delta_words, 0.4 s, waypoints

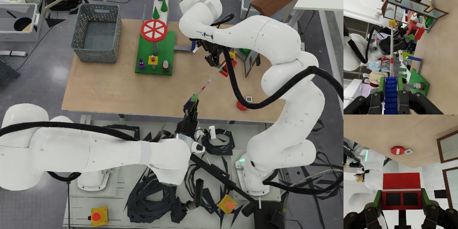R 264 982 636, 57 67 -48, 65 0 76, 63. L 106 902 416, 30 5 95, 24 96 -13, 21. Camera 1178, 1 93 37, 100 -1 0

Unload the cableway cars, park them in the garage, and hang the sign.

R right 0 open 19 L right 0 tipaway 0 close 21
